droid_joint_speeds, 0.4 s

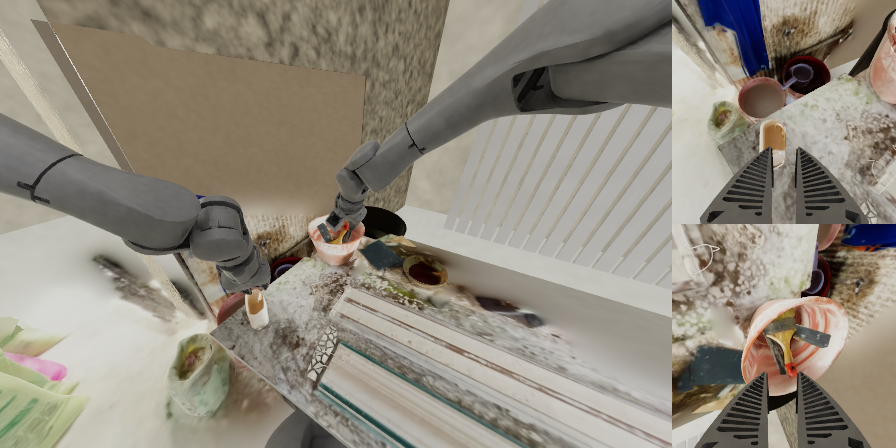R joints 77 -8 -139 -101 29 -31 30, 676 -20 231, 61 1 -79, 51 76 41, 38. L joints -97 50 167 -150 -162 -23 54, 423 254 170, 39 15 -91, 37 -93 0, 31. Base. Camera 45 26 638, 84 -1 -54, 0 -100 1

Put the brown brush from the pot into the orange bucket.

done
